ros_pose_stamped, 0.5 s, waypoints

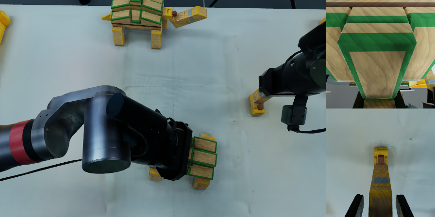R 369 -298 120, 17 0 -99, -3 100 0, 47. L 190 -62 131, -10 -61 -79, 99 -17 1, 31. Camera 154 0 623, 29 0 -96, 2 -100 1
right_pose: {position: {x: 0.3686, y: -0.2976, z: 0.1201}, orientation: {x: -0.015, y: 0.996, z: 0.001, w: 0.085}}
right_gripper: {position: 0.0468}
left_pose: {position: {x: 0.1902, y: -0.0625, z: 0.1311}, orientation: {x: 0.724, y: 0.608, z: -0.246, w: 0.212}}
left_gripper: {position: 0.0312}

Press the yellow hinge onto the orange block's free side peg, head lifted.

right_pose: {position: {x: 0.3706, y: -0.2976, z: 0.0821}, orientation: {x: -0.019, y: 0.996, z: 0.000, w: 0.089}}
right_gripper: {position: 0.0476}
left_pose: {position: {x: 0.1904, y: -0.0631, z: 0.1314}, orientation: {x: 0.724, y: 0.611, z: -0.243, w: 0.207}}
left_gripper: {position: 0.0000}
